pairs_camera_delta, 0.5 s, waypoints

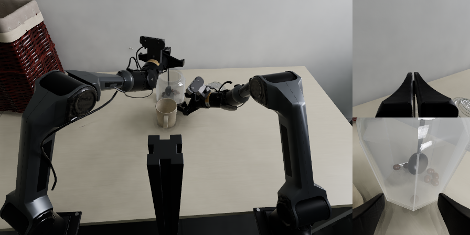R 25 -71 895, -74 -6 67, 55 -62 56, 79. L -31 -247 789, 32 -65 69, 95 22 -23, 3. Camera 651, 2 -66 -75

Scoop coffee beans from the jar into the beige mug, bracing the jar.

R: grip=+1 | L: position x=+2 y=+3 z=+10 rotation rx=-0.9 ry=-5.6 rz=-16.3 grip=-3
